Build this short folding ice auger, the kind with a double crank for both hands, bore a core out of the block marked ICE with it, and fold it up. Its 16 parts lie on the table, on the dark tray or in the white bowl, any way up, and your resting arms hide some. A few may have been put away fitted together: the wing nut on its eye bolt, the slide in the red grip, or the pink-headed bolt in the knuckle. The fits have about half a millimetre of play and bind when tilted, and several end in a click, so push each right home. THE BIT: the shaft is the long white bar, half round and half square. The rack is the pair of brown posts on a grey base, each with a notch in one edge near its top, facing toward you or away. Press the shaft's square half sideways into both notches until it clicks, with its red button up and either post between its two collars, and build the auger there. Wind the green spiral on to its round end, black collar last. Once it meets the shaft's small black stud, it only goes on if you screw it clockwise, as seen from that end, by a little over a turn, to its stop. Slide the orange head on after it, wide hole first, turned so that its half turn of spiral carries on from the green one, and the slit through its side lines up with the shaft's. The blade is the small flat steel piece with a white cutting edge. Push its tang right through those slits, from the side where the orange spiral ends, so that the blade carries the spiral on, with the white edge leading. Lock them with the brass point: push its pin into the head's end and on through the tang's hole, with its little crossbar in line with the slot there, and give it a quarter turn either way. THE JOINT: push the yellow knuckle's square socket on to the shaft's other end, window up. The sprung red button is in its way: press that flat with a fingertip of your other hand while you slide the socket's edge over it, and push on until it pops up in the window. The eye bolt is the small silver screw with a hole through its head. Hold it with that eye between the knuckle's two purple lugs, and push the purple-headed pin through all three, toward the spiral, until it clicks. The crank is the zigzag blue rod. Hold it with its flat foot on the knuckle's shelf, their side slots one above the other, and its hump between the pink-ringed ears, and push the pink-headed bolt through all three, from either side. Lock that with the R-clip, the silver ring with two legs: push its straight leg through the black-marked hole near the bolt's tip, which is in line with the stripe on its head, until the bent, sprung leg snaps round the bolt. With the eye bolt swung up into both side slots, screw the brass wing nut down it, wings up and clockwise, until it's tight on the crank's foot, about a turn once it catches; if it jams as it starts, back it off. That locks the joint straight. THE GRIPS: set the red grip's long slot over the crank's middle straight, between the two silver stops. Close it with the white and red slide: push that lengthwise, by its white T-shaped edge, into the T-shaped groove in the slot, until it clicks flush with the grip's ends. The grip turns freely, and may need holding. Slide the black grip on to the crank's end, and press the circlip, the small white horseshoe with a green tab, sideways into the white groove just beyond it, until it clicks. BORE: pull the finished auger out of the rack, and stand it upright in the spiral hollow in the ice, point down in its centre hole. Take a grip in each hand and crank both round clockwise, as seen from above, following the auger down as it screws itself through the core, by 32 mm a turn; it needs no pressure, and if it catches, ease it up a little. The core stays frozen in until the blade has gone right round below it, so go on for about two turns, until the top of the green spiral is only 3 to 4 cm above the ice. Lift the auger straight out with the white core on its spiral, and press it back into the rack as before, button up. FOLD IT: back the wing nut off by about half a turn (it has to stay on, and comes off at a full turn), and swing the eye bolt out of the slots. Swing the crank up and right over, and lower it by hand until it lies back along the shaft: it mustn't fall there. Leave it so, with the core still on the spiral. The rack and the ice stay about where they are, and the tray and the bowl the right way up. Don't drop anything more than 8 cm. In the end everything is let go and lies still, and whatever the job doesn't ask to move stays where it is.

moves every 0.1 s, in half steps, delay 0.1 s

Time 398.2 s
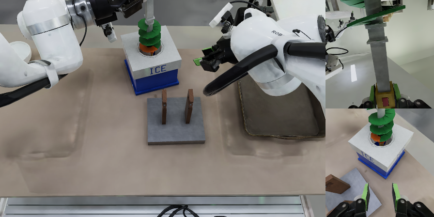C559 R532660390442570542558500581042e596579257 L495622420594489532467499595031e409587290

L500516498
L500514498
L500514498
L500510500
